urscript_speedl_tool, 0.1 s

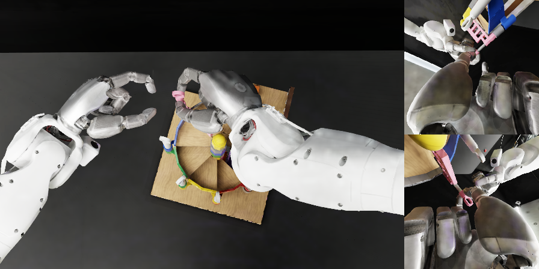R -42 782 228, -68 72 11, -20 -4 -98, 11, tips -44 -85 192, -42 -103 193, -26 -77 96, -8 -80 90, 10 -86 79. L -93 789 225, 96 28 3, -4 1 100, 29, tips -47 77 194, -46 113 194, -25 79 99, -6 81 93, 14 87 84. Camera 1030, 0 98 20, 100 0 0

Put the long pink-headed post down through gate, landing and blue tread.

speedl(in_tool([0.016, -0.001, 0.016, 0.00, 0.00, 0.00]), a=5) # right
rq_move(255) # right
set_thumb([0.000, 0.000, 0.000]) # right
set_index([0.000, 0.000, 0.000]) # right
set_middle([0.000, 0.000, 0.000]) # right
set_ring([0.000, 0.000, 0.000]) # right
set_little([0.000, 0.000, 0.000]) # right
speedl(in_tool([0.000, 0.000, 0.000, 0.00, 0.00, 0.00]), a=5) # left
rq_move(174) # left
set_thumb([0.000, 0.000, 0.000]) # left
set_index([0.000, 0.000, 0.000]) # left
set_middle([0.000, 0.000, 0.000]) # left
set_ring([0.000, 0.000, 0.000]) # left
set_little([0.000, 0.000, 0.000]) # left
